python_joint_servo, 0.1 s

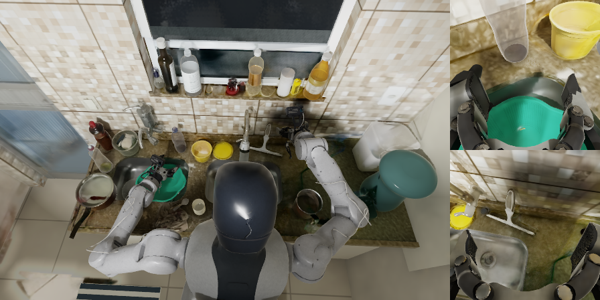R joints -17 -42 54 -110 -37 32 81, 557 -235 335, 81 13 -57, 16 -99 1, 121. L joints 90 -35 -78 -93 45 -15 8, 502 342 73, 89 -42 -20, -44 -90 -6, 89. Camera -142 26 1286, 51 3 -86, 4 -100 0
right.servo_j([-0.295, -0.738, 0.936, -1.912, -0.645, 0.552, 1.415])
right.gripper.move(0.121)
left.servo_j([1.563, -0.609, -1.357, -1.624, 0.784, -0.258, 0.135])
left.gripper.move(0.089)

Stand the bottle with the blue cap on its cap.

left.servo_j([1.480, -0.684, -1.319, -1.550, 0.788, -0.252, 0.134])
left.gripper.move(0.090)
